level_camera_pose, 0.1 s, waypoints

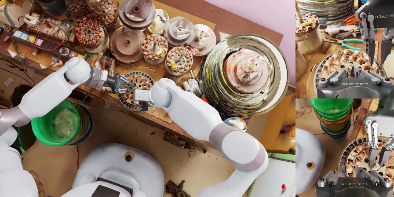R -40 1260 141, -37 93 1, 3 0 100, 23. L -41 1271 202, 76 64 -12, -16 0 -99, 15. Camera 1351, 1 99 12, 100 -1 0
R490815285463593501503500600023 L490818300576564488484500401015

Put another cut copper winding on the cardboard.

R490817285461592502503499600023 L489818301576564489485500401000
